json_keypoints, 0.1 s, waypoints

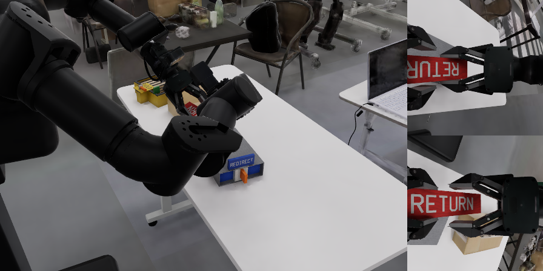R 436 -17 179, 0 71 -71, 94 24 24, 44. L 424 26 194, 34 -68 -65, -94 -24 -25, 58. Camera 39 -869 761, 34 75 -56, 91 -42 0
{"right": {"points": [435.8, -101.9, 264.0, 406.0, -24.5, 171.5, 465.9, -9.2, 187.0]}, "left": {"points": [383.0, 107.3, 272.8, 387.3, 17.0, 184.8, 460.5, 35.4, 204.0]}}

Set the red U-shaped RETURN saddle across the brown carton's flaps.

{"right": {"points": [434.8, -101.3, 264.3, 414.1, -22.2, 173.5, 457.5, -11.5, 184.6]}, "left": {"points": [383.5, 106.2, 272.3, 401.9, 20.1, 187.4, 446.2, 31.4, 198.5]}}
